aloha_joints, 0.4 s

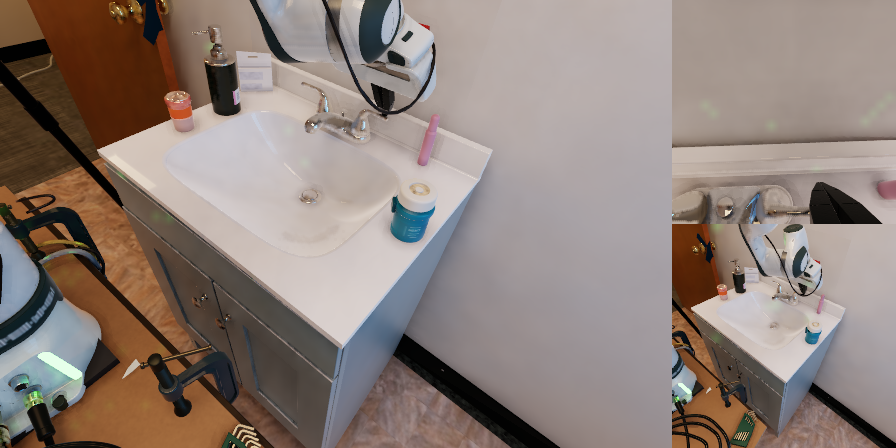R joints -40 24 29 -120 -35 166 65, 658 -108 80, 44 -2 -90, -2 -100 1, 0. Camera 37 -415 432, 59 38 -71, 60 -80 7
[-0.697, 0.421, 0.498, -2.092, -0.604, 2.892, 1.136, 0.00]

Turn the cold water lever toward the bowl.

[-0.665, 0.473, 0.466, -2.057, -0.629, 2.914, 1.156, 0.00]
